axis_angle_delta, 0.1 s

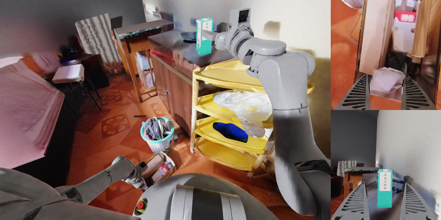R 751 -13 855, 94 33 5, 33 -95 3, 103. L 333 399 56, 18 9 -98, -44 -89 -16, 90. Base. Head 14 41. Camera 30 38 992, 73 25 -64, 22 -97 -12

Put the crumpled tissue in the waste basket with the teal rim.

right position: 0.0 0.0 0.0; rotation: 0.16 -0.90 0.41 0.1; gripper: 10.5
left position: 0.1 -0.1 0.0; rotation: -0.21 -0.69 -0.69 0.2; gripper: 8.3
base: 0.0 0.0 0.0
